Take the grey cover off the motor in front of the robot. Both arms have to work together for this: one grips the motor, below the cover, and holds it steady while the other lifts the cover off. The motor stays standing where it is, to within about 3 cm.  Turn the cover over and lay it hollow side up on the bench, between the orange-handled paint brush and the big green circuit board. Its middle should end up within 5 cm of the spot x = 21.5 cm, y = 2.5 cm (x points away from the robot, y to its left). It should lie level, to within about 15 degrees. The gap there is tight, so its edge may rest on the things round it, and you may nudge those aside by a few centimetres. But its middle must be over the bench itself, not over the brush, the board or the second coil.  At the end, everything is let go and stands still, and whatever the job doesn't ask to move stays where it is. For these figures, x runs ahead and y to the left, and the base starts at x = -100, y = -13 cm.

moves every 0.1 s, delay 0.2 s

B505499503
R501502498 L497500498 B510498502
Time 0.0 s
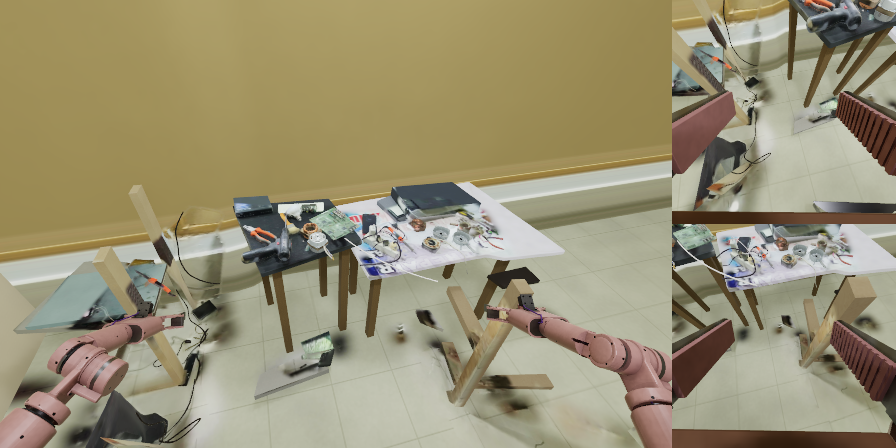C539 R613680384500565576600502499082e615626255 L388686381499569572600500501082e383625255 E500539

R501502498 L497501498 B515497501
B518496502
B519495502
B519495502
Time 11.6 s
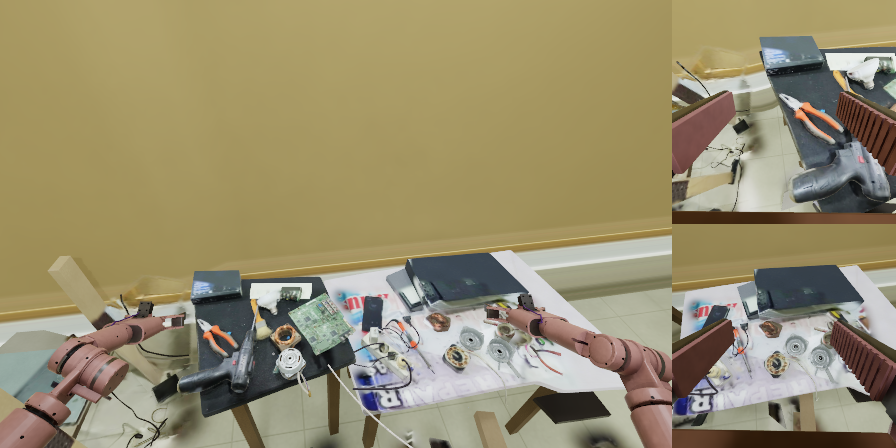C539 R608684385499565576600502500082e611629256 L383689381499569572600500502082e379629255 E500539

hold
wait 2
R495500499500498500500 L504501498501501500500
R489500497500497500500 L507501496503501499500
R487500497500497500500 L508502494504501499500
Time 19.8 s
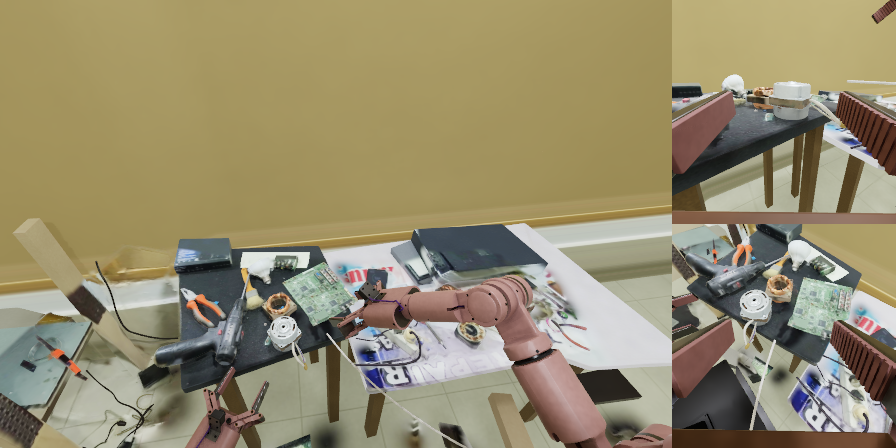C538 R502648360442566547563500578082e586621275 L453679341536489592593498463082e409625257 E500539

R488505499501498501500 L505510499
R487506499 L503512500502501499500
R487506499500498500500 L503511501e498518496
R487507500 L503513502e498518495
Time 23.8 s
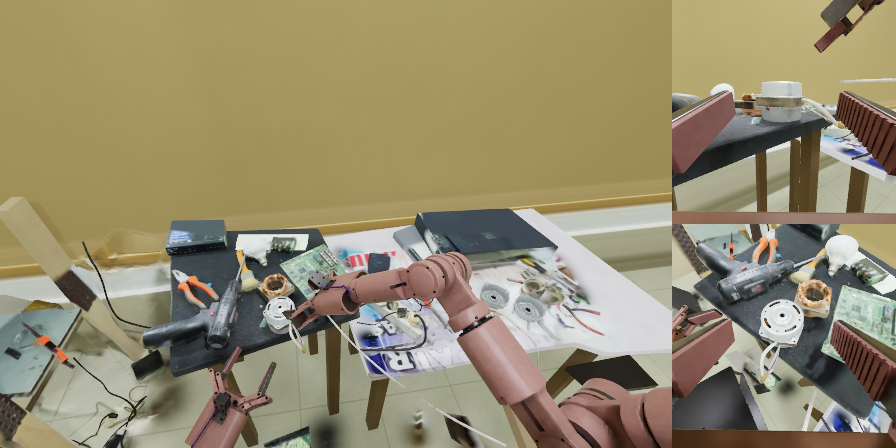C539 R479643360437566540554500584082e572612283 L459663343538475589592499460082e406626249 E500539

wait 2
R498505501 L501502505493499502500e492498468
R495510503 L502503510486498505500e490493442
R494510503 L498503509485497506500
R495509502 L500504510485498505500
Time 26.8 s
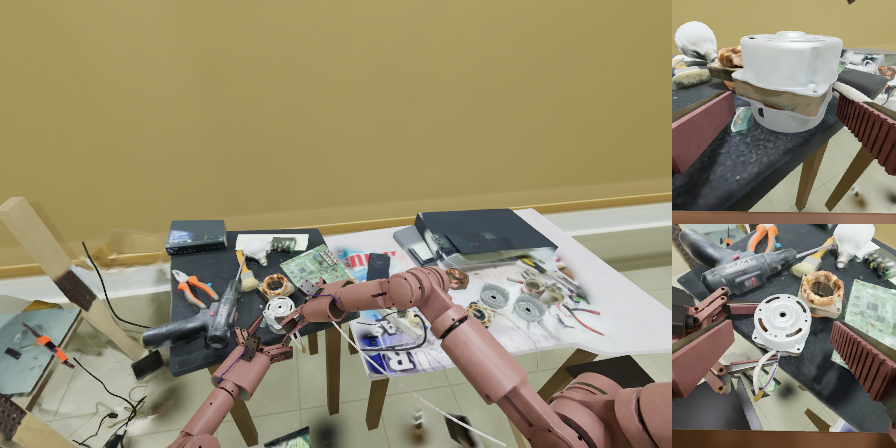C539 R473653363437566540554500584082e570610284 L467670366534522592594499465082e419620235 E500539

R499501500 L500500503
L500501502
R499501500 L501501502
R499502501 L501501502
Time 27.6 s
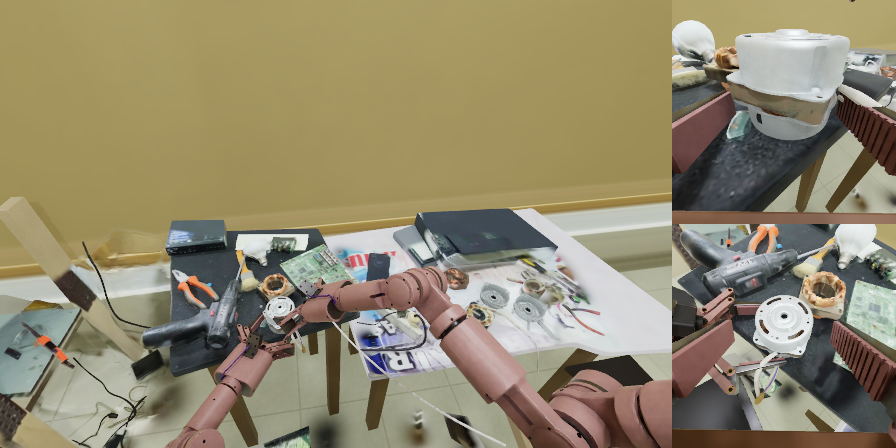C539 R472654363436566540554500584082e570610284 L468670368534522592594499465082e420621237 E500539

R500501500 L501500503
R499502500 L501501502
hold
hold
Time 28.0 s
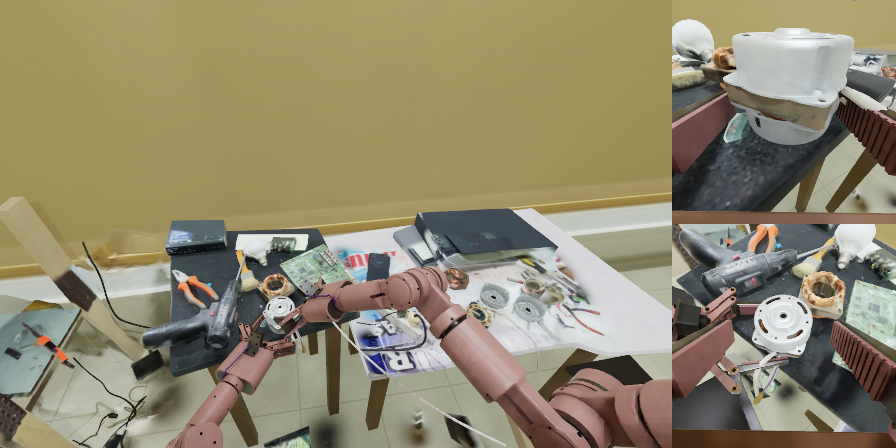C539 R472654363437566540554500584082e570610284 L468670369534522592594499466082e419621238 E500539

hold
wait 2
R498503502 L501501500500500500460
R495505503 L501501500500500500460
R494506503 L501500500500500500460
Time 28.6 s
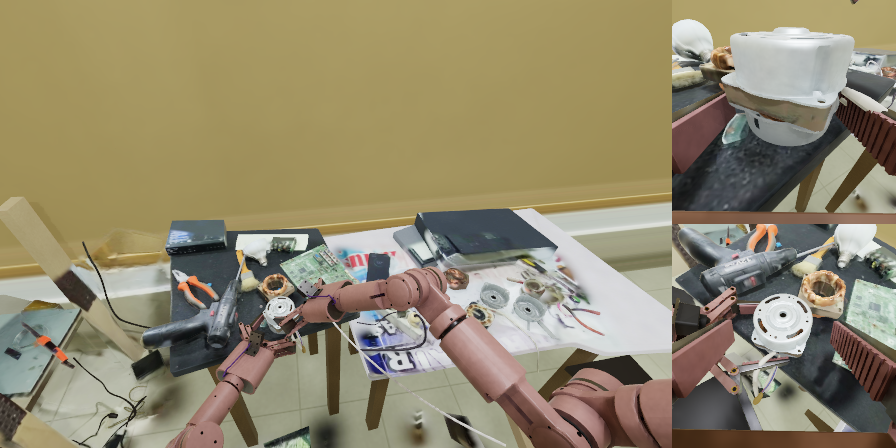C539 R472654364437566540554500584082e570610285 L468670369534522592594499465082e419621238 E500539

R495505503 L501500500500500500460
R496505503 L501500500500500500460
R496504502 L501501499
R497503501500500499500
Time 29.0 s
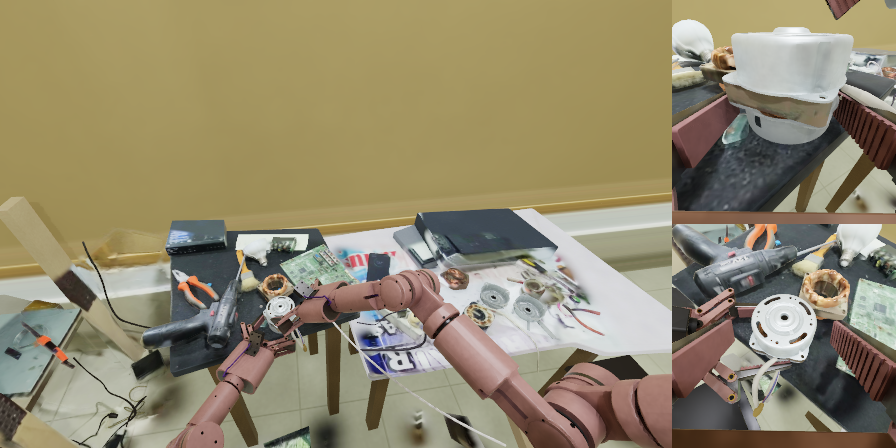C539 R470657365437566541554500584082e569608286 L468670370534521592594499466077e419621238 E500539

R497503502
R496503502
R497503502
R498502501
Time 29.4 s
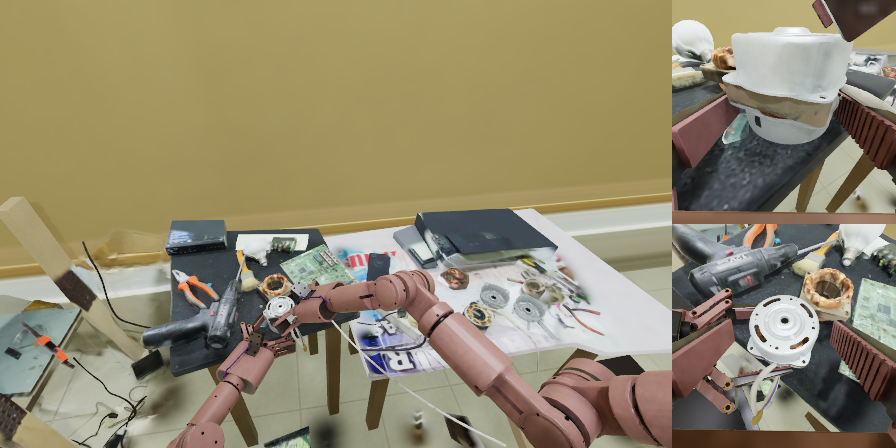C539 R469658366437566540554500584082e567607287 L468670370534521592594499466077e419621238 E500539

R498503501
R497503501
R498502501 Le494503501
R498501501e503498506 Le493503501
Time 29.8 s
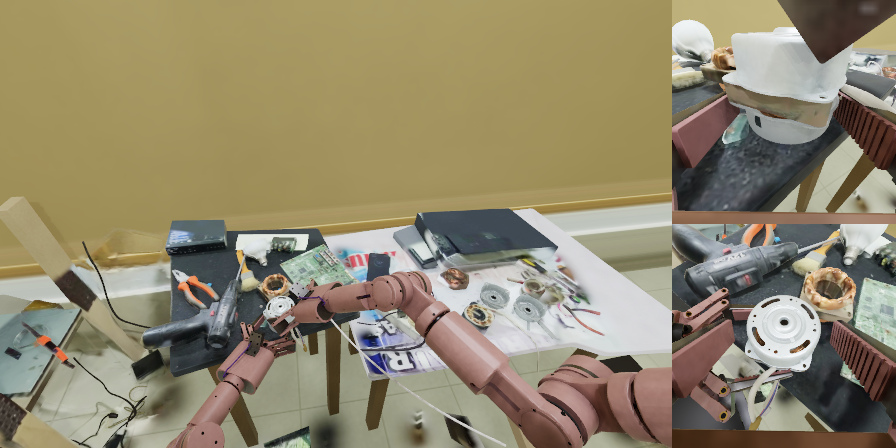C539 R468659367437567541554499584082e567606288 L468670370534521592594499466077e419621238 E500539

R499502501e503498506
R500502502
R498502501
R498502501
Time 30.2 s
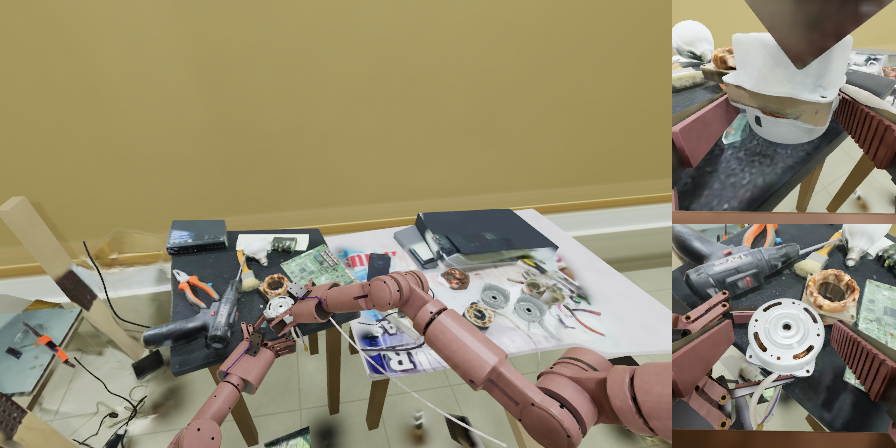C539 R467660367437566540554500584082e567605289 L469670370534521592594499466077e418622239 E500539

R499502501
R499502501
R498502501
R498502501
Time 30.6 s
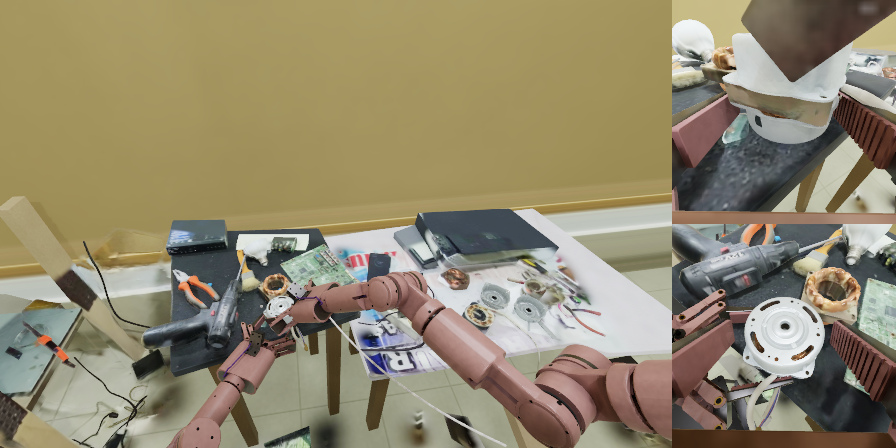C539 R466661368437567541554499584082e566604290 L469670370534521592594499466077e418622239 E500539

R499501501
R499501500 Le494503501
Le494503501
hold
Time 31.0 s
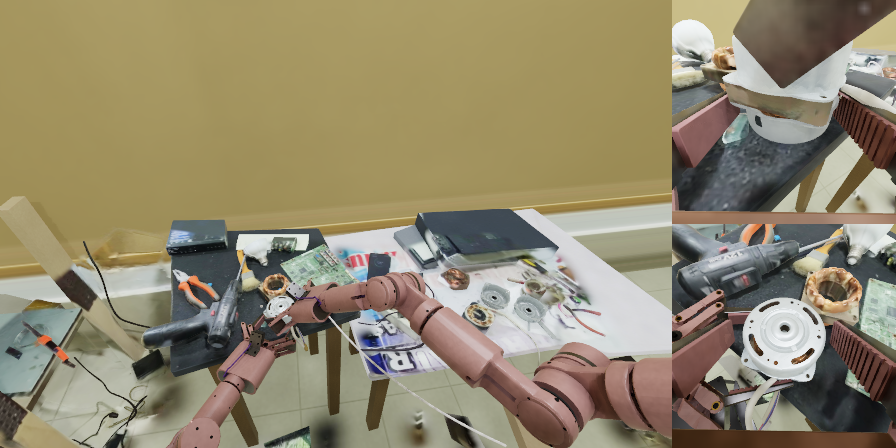C539 R466661368437567541554499584082e566604290 L469670370534521592594499466077e418622239 E500539

hold
hold
hold
R500500500500500500460
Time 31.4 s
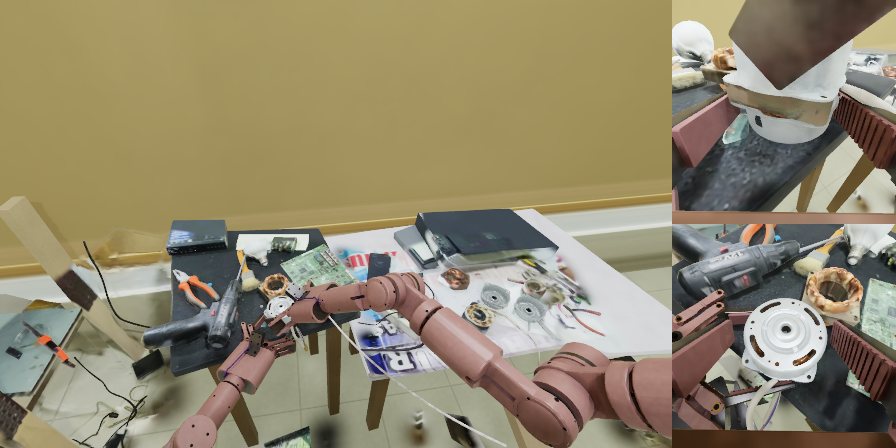C539 R466661368437567541554499584082e566604290 L469670370534521592594499466077e416623239 E500539

R500500500500500500460
R501500501500500500460
R500501500500500500460
R500500500500500500460
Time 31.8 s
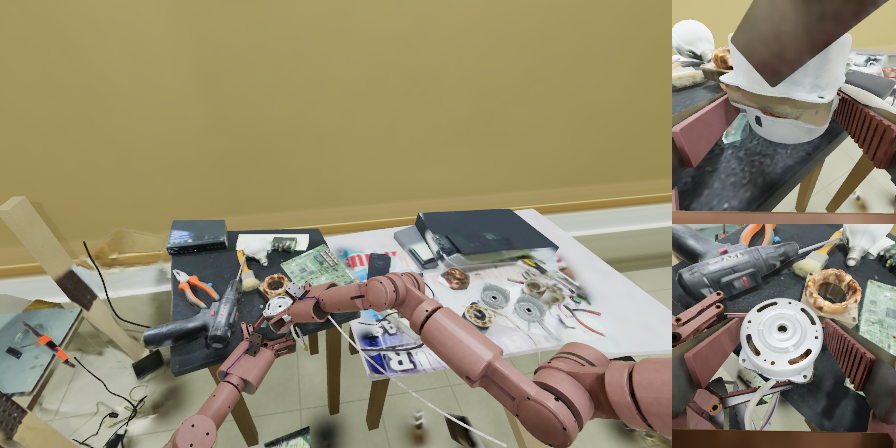C539 R466661368437566541554499584072e566604290 L469670370534521592594499466077e416623239 E500539

hold
hold
R500495500
R500489500
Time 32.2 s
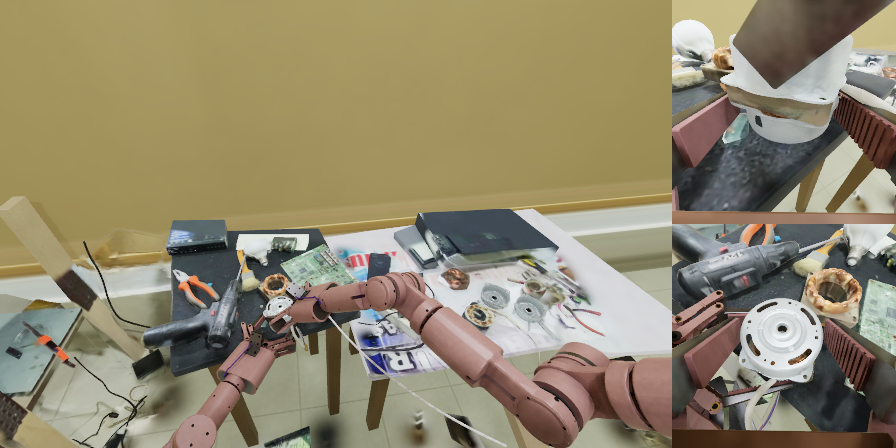C539 R466661368437567541554499584072e566604290 L469670370534521592594499466077e416623239 E500539

R500480501
R500474501
R499469500
R500467500
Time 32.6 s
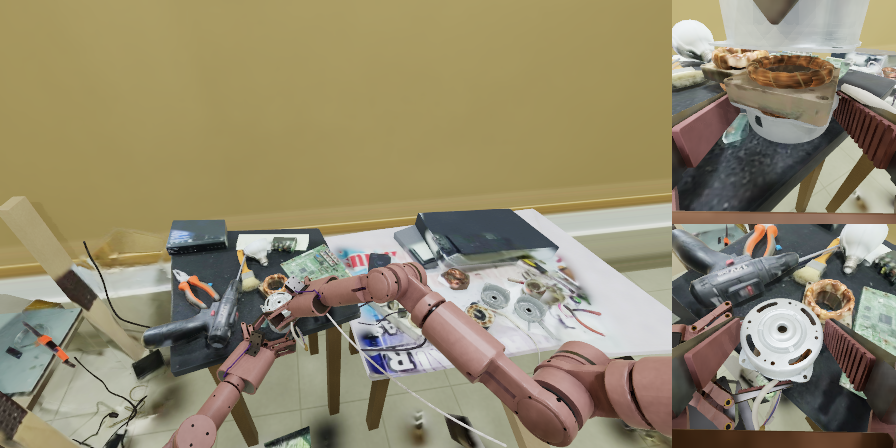C539 R466655368437567540554500584072e566603290 L469670369534521592594499466077e416623239 E500539

R500481501
R499496501
hold
hold
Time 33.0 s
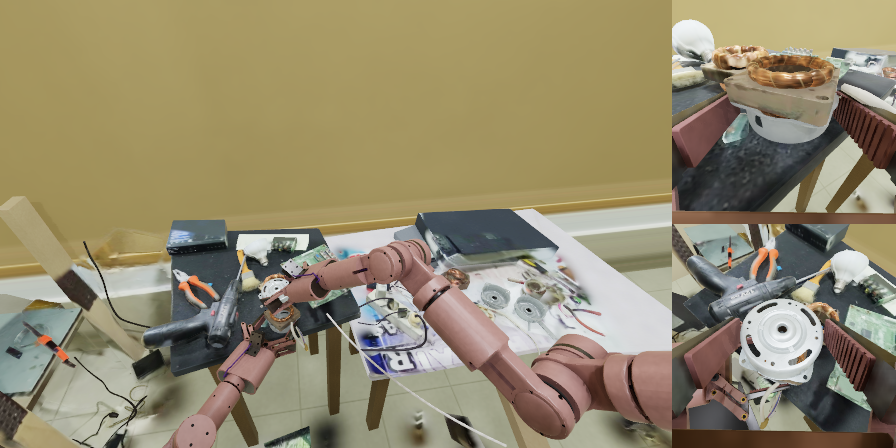C539 R465645368437566540553499585072e565602292 L469670369534521592594499466077e416623239 E500539

hold
R502495499496502504490 L500500500500500500514
R504489497493503508490 L500500500500500500507
R505489498493503508490 L500500500500500500506
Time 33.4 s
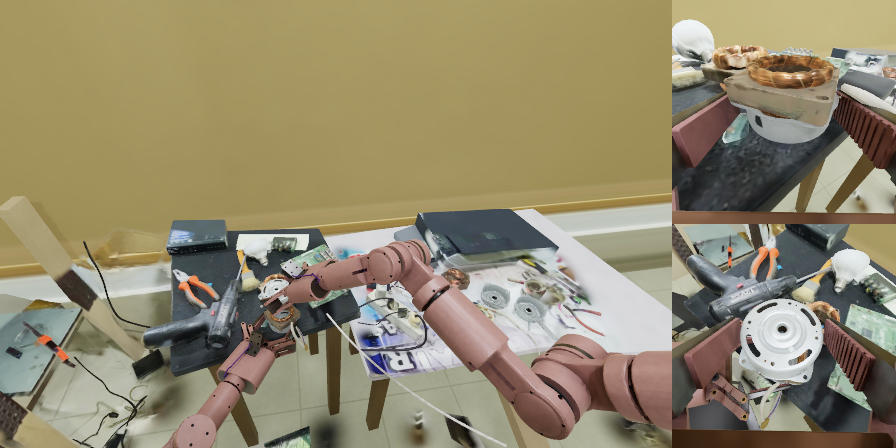C539 R465645368437567540553499585072e565602292 L469670369534521592594499466077e416623239 E500539

R505489498492503508490 L499499497
R504488497491503509490 L498499494
R504490498492503508490 L498500494
R504491498493503507490 L497499491
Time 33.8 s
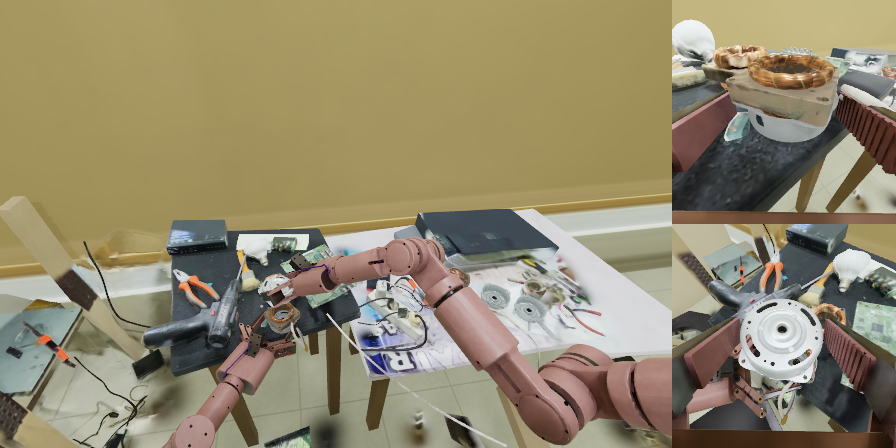C539 R467639366430562535556518581072e567604291 L468670369534521592594499466081e416622238 E500539

R504489498492503509490 L495497488
R503491498492503508490 L496498489
R504490498491504509490 L495494488
R505486497489504511490 L494488485500501499500e491497482
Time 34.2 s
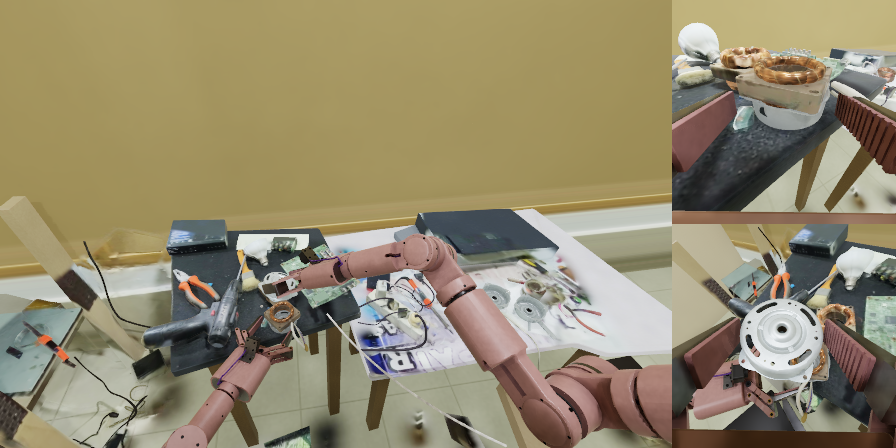C539 R468634365424557531556535575072e568606290 L467669365534521592594499466081e415622234 E500539

R505487497488504512490 L493484485501504497500e479500483
R505487497488505513490 L493482486501506495500
R505488497488505512490 L494481488502507495500
R504488497489504512490 L494479489502508494500
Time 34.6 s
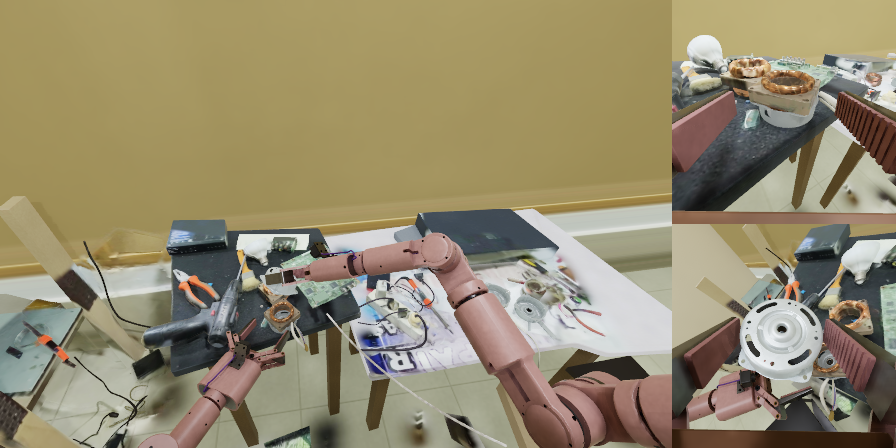C539 R470628364416547527553557563072e569608287 L464663359538519590592497462081e409621228 E500539

R503490498491503510490 L496483492502508495500
R503494498492503507490 L497487495502507496500
R503493498493503507490 L498487496501506496500
R502495499495502506490 L498490497501505497500
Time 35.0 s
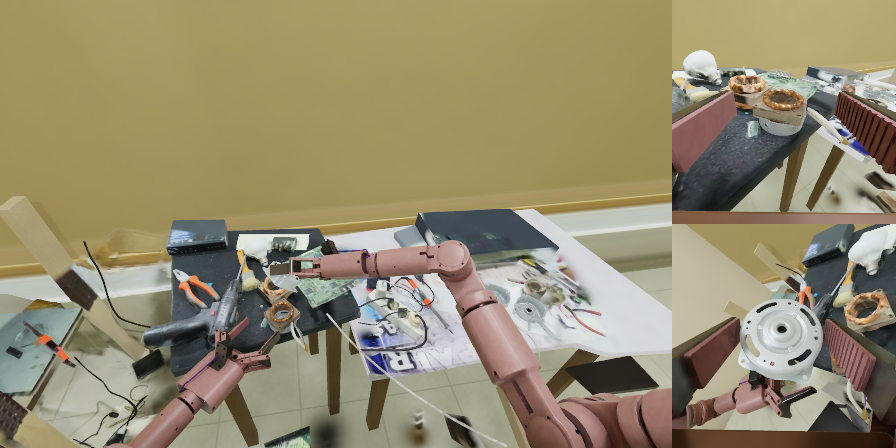C539 R472623363411537526545574550072e569610284 L462656355549514586587490452081e393623227 E500539

R501496499495502505490 L498490498502505497500
R502494499494502506490 L499488497502506497500
R502494499493502507490e504504496 L499487497501507497500e464497521
R502496499494502506490 L499489498501505497500
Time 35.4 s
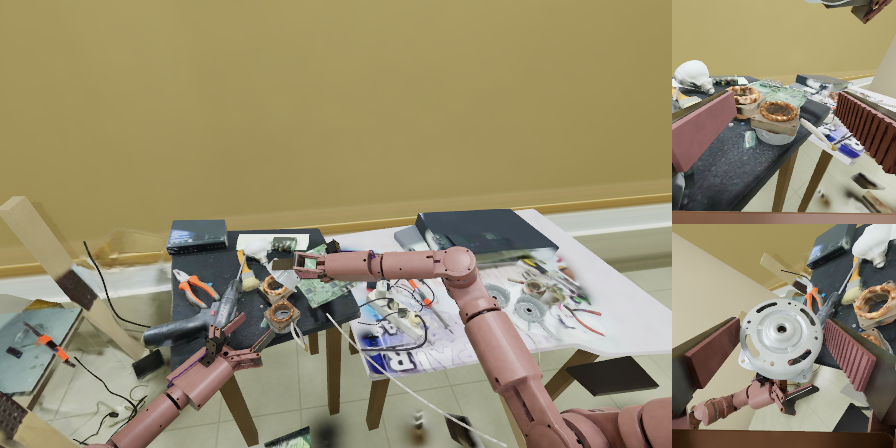C539 R473621362409531526540582542072e569611282 L461651353557509582582486445081e378623233 E500539

R502497498495502505490 L499489499502505497500
R502495498494502507490 L500488499501506496500
R502494499493503507490 L500487498502507496500
R501496499494502505490 L500489499502505497500
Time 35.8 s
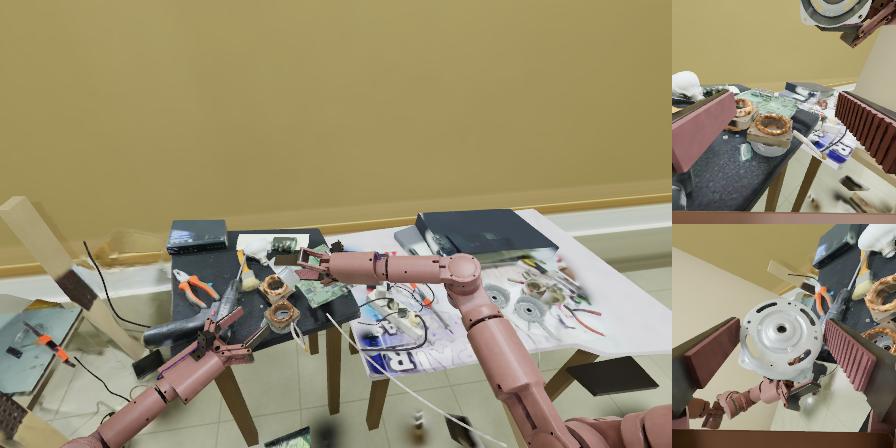C539 R473618361407524526532589533072e569613280 L460645353563504577577483438081e364621243 E500539

R501496498495502506490e504504496 L500490499501505498500e484493517
R502495499494503507490e505505495 L499487500501506496500
R503496498493502506490 L499487500502506496500
R502496499495501505490 L500490500502505498500
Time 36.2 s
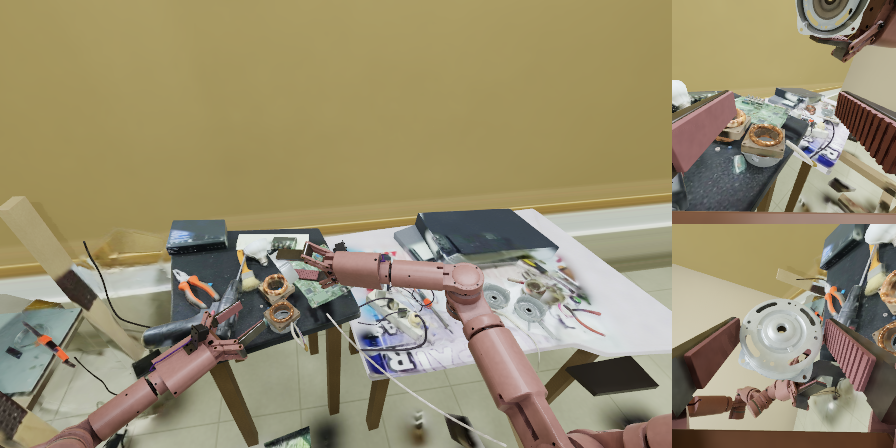C539 R474615361405517528524594523072e569614277 L460640353570499572570479432081e354617253 E500539

R501497500495502506490 L500490500501504498500
R501496499493503507490 L501487501501505497500
R502495498493502507490 L501487501501505496500
R501496499495502505490e505504496 L500490501501504497500
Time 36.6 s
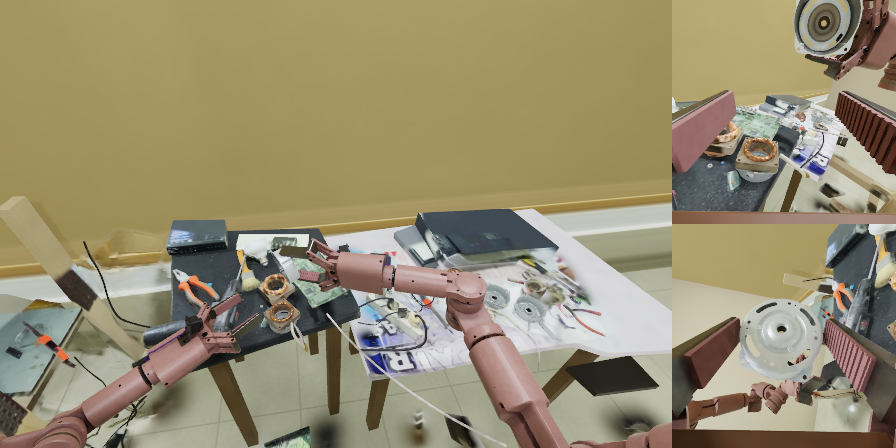C539 R475614360405511529515598513072e569614275 L460634353574494566564478426081e348612263 E500539

R501497500495502505490e506505495 L501490501501504498500
R502497498494502506490 L501487502501505497500
R502497499493503507490 L501486502501505497500
R501497499495502506490 L501490501502503498500e498496507
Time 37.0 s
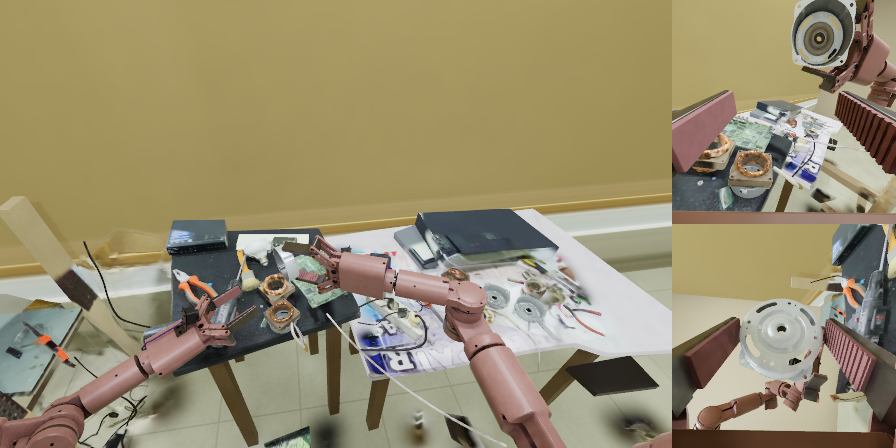C539 R475611360405505532507600504072e569615272 L460629353578489561558475422081e345608270 E500539

R501497499495502506490e504504495 L501490502501503498500e499498505
R501496499494502507490e505504494 L501488503500503498500
R501498498494501506490 L501487503501503498500
R501497499494502505490 L502489502501503498500
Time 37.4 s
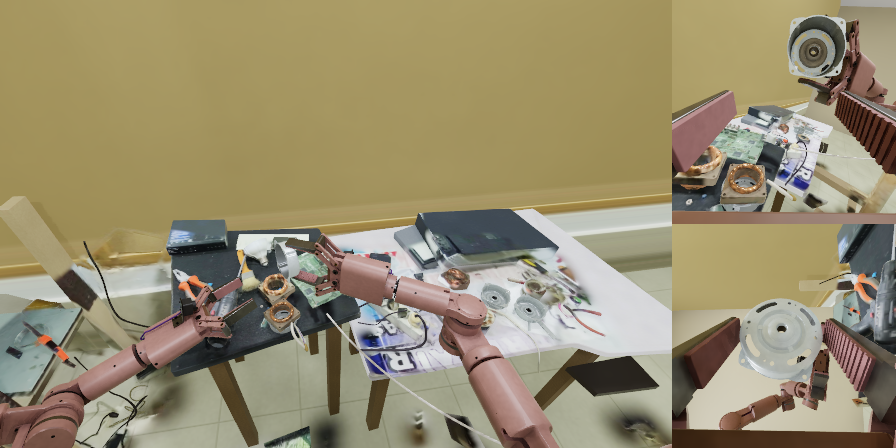C539 R476609360406498535496600495072e568616268 L460624354581485557552474419081e344606275 E500539

R501498499495502505490 L502491502
R501498499496502505490e505504496 L502491502501502499500
R501498500496501504490e508505497 L501492502
R501499499496501503490 L501493502500501499500
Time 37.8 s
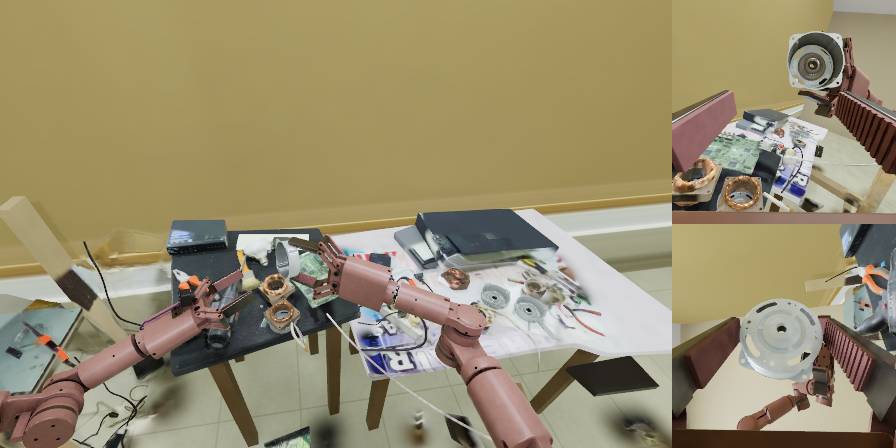C539 R476608360408493538487598487072e568616265 L461619355583483553549474416081e343603278 E500539

R500499499496501503490 L501493501
R500499499497501503490 L502494501500501499500
R501499500498501503490e507504498 L501496501
R500499499498501503490e509505500 L501496501
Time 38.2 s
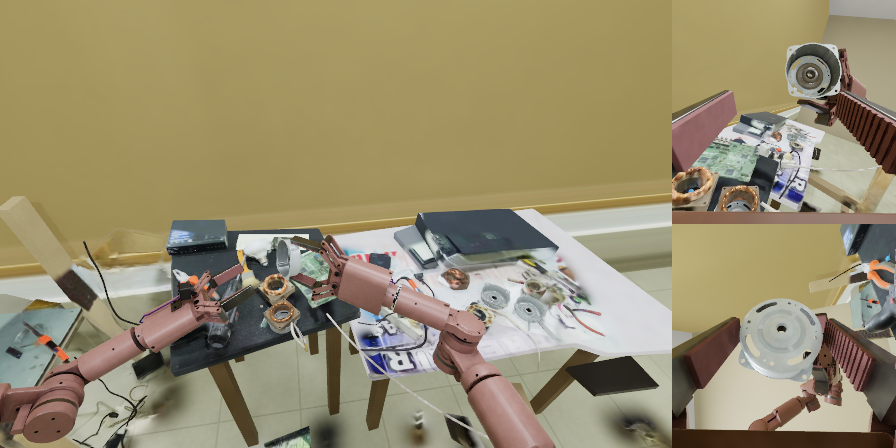C539 R477607359409491540482597482072e569617264 L461616356583481552547474415081e342602280 E500539

R500500499498500502490 L501496501
R500499499498500502490 L501496501500501499500
R501499500498501502490 L501496501
L501497501e501504495
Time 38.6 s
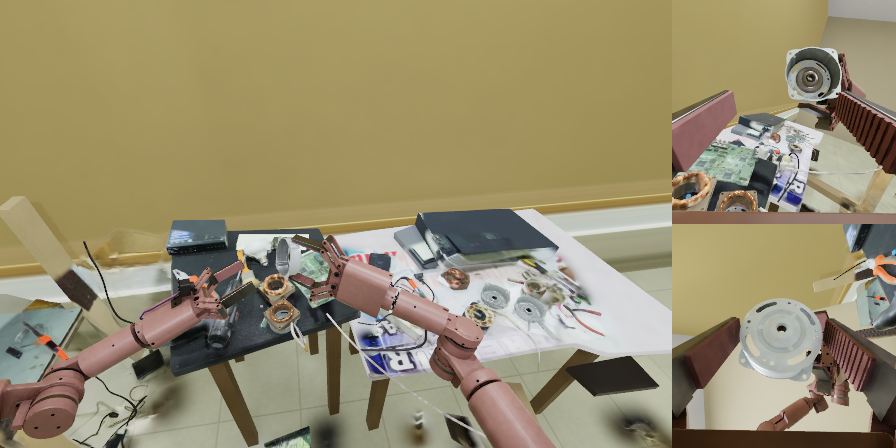C539 R477607359410488542478595479072e571618263 L462614356584480551546474415081e342602280 E500539

R500500500499501501490 L501498500e501504495
R500499500498501502490e507504500 L501498500
Re510504502 L501498500
L501498501
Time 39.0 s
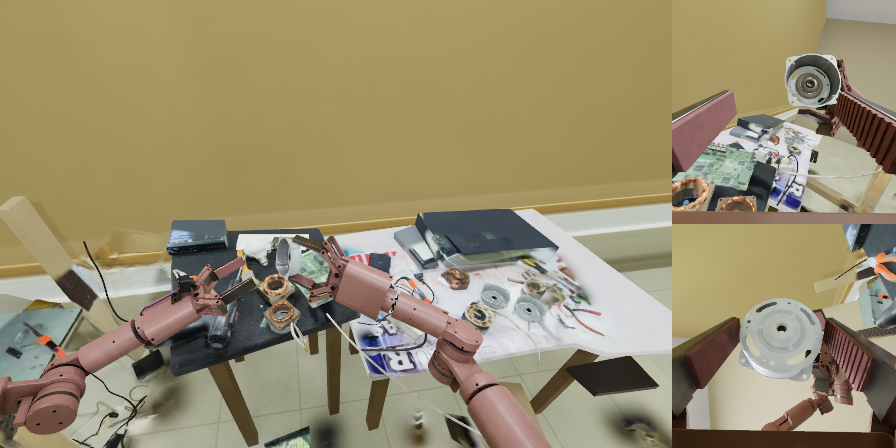C539 R477606359411487543475594477072e570618262 L462612357584480551545473415081e342602280 E500539

R500500499499500501490 L501498501
R500499500498501502490 L500497500
L500497500
R500500499499500502490e505502500 L501498501
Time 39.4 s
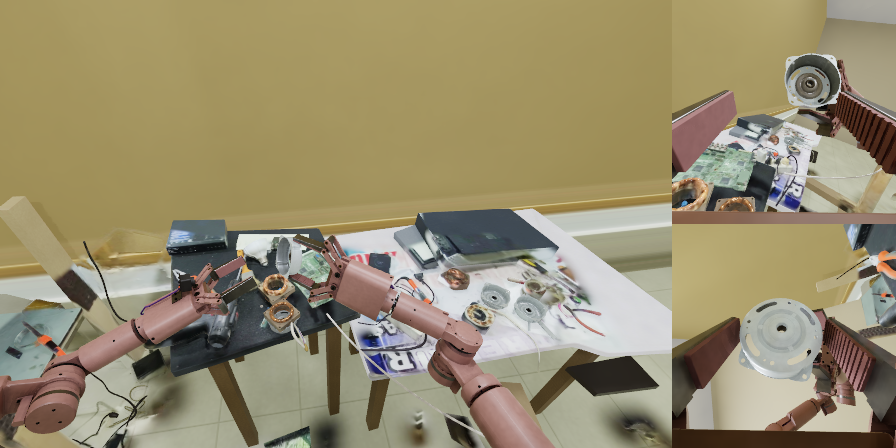C539 R477606359411487544474593476072e573619262 L462612357584480551545473415081e342602280 E500539

R501500500498500502490e506503500 L501498501501501500500
R501501500498501501490 L501498500
R500499500 L501498500
R500499500498500502490 L501498500
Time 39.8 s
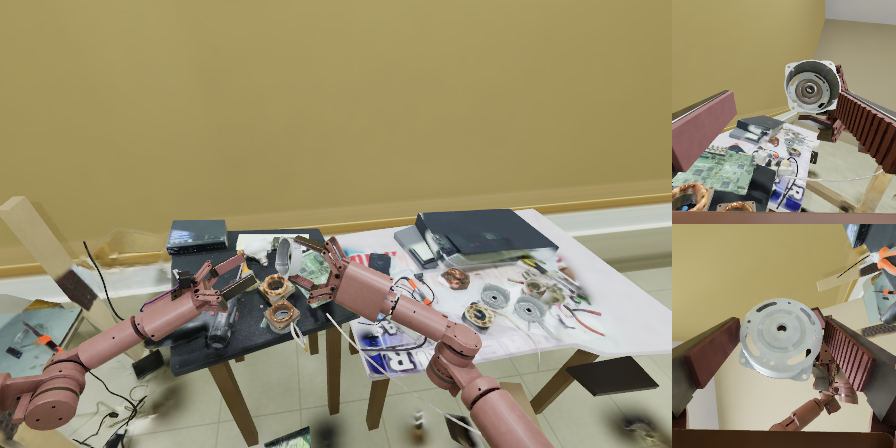C539 R477606359411486544472592474072e573619262 L462610357584480550545474414081e342602281 E500539

hold
hold
hold
hold
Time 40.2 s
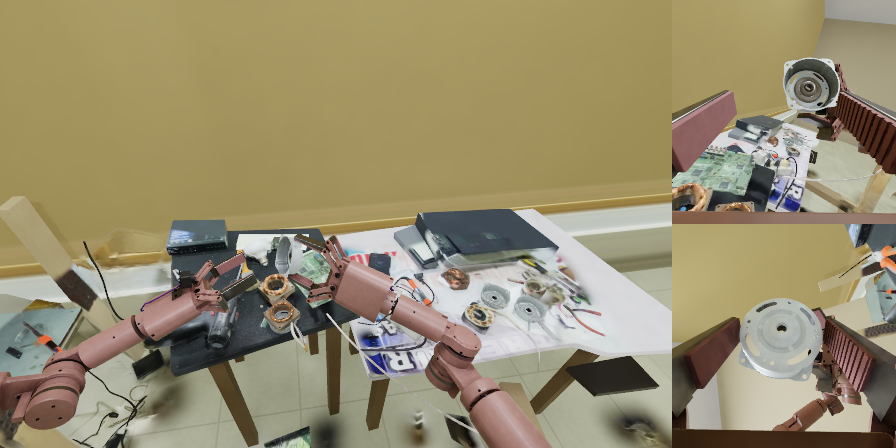C539 R477606359412485545471592473072e573619261 L463610357584480550544474414081e342601281 E500539

hold
L504498504500500499460
L509497507500500499460
L511497507500500500464
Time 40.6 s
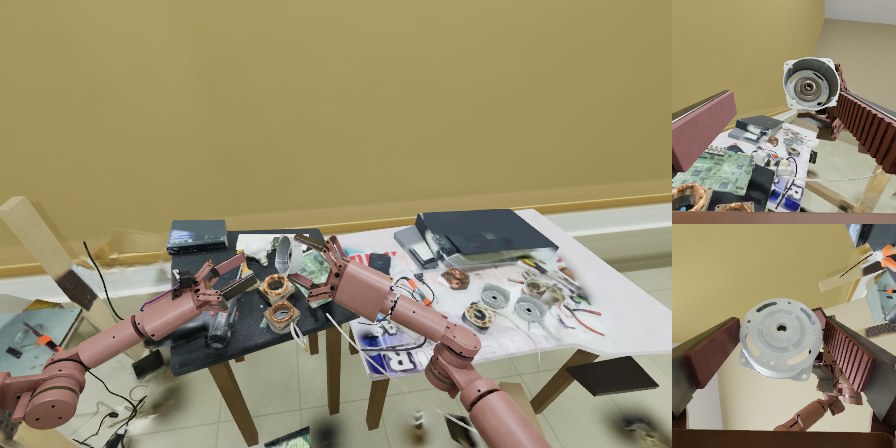C539 R477605359412485545470592473072e573619261 L463610357584479550544474414076e343602281 E500539

L510497506500500500483
L508496505
L507497505
L506498504
